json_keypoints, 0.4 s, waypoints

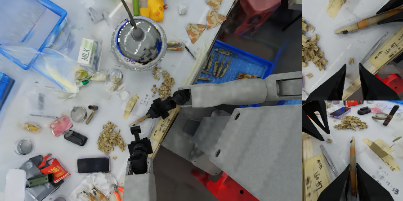R 367 69 19, 42 70 -57, 86 -52 0, 16. L 337 202 39, 14 -16 -98, -74 -68 0, 33. Camera 358 54 868, 4 -7 -100, -87 -49 0
{"right": {"points": [315.7, -15.2, 87.0, 351.0, 78.6, 18.5, 382.3, 59.8, 18.6]}, "left": {"points": [320.3, 221.2, 155.9, 317.6, 184.3, 38.7, 356.9, 220.3, 38.6]}}

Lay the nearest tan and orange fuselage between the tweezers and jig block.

{"right": {"points": [315.5, -15.3, 85.8, 342.1, 83.5, 17.1, 390.3, 54.6, 17.1]}, "left": {"points": [324.0, 228.3, 131.6, 323.4, 194.5, 14.3, 357.5, 224.1, 14.3]}}
